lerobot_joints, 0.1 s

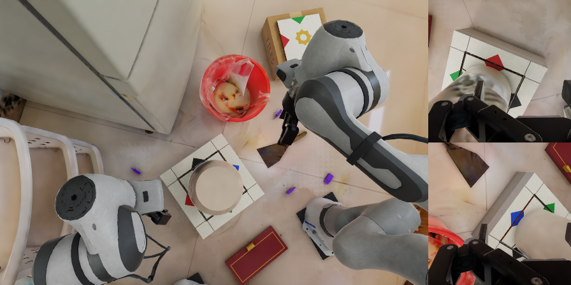R joints 3 -18 -1 -128 15 91 -47, 370 -224 333, -32 26 -91, -66 63 41, 87. L joints -10 -22 -2 -132 -8 100 56, 372 187 327, -19 -10 -98, 88 42 -21, 88. Camera 373 42 1100, 8 -11 -99, -49 -87 5
{"right_j1.pos": 2.9, "right_j2.pos": -17.8, "right_j3.pos": -0.9, "right_j4.pos": -128.0, "right_j5.pos": 14.8, "right_j6.pos": 91.4, "right_j7.pos": -46.8, "right_grip.pos": 100, "left_j1.pos": -10.0, "left_j2.pos": -21.9, "left_j3.pos": -2.1, "left_j4.pos": -132.3, "left_j5.pos": -8.4, "left_j6.pos": 100.2, "left_j7.pos": 55.8, "left_grip.pos": 100}

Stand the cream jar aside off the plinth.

{"right_j1.pos": 5.3, "right_j2.pos": -19.2, "right_j3.pos": -5.1, "right_j4.pos": -134.7, "right_j5.pos": 26.0, "right_j6.pos": 96.9, "right_j7.pos": -65.2, "right_grip.pos": 100, "left_j1.pos": -13.8, "left_j2.pos": -30.2, "left_j3.pos": 5.2, "left_j4.pos": -145.6, "left_j5.pos": -21.1, "left_j6.pos": 110.9, "left_j7.pos": 76.9, "left_grip.pos": 100}
